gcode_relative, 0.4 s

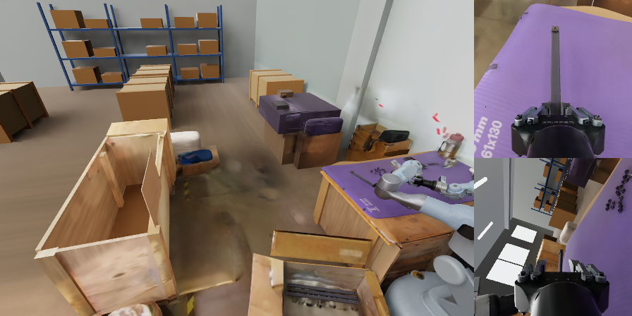R 569 -71 763, 75 66 -6, 17 -28 -95, 44. L 585 119 705, 50 14 -85, 25 -97 -1, 22. Camera -421 1371 1718, 83 -18 -53, -22 -98 0

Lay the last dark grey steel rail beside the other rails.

T1 G91 G1 X0.0 Y0.0 Z0.0 A0.0 B0.0 C0.0 S45.3
T2 G91 G1 X0.8 Y-0.1 Z0.0 A0.0 B0.1 C0.0 S0.0
